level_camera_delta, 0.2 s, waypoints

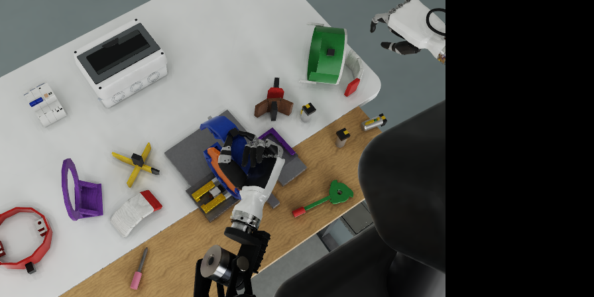R 333 908 684, -67 74 -5, -66 -56 51, 31, tips -112 113 151, -125 168 165, -106 114 121, -122 112 104, -143 110 95. L 22 894 443, -57 -7 82, 79 21 57, 16, tips 48 117 186, 51 170 197, 52 125 145, 71 130 131, 93 133 126. Camera 1173, 0 91 42, 100 0 0

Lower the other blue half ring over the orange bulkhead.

R500500500500500500505t500501500i500499500 L499524508497491478484t500500500i500499500
